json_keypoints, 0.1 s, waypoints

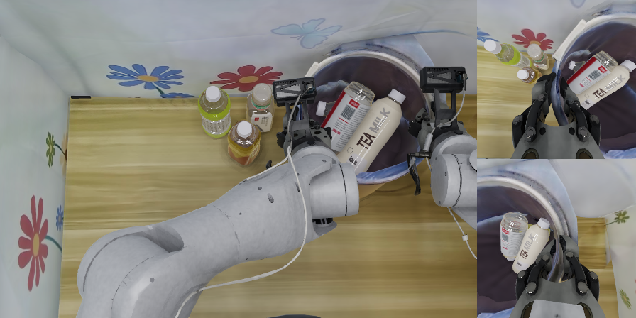R 503 -371 258, 67 -9 -74, -12 -99 1, 6. L 516 -144 255, 67 -5 -74, -1 -100 6, 7. Camera 207 8 1283, 24 -3 -97, -12 -99 0
{"right": {"points": [422.9, -360.9, 347.0, 504.6, -358.1, 258.1, 501.4, -384.1, 258.2]}, "left": {"points": [435.3, -137.8, 344.3, 515.7, -157.7, 256.4, 515.9, -130.4, 254.6]}}

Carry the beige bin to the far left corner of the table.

{"right": {"points": [422.1, -360.9, 372.0, 504.0, -360.2, 283.8, 501.8, -380.1, 283.8]}, "left": {"points": [435.8, -137.6, 370.5, 516.8, -154.1, 282.9, 516.9, -134.2, 281.6]}}
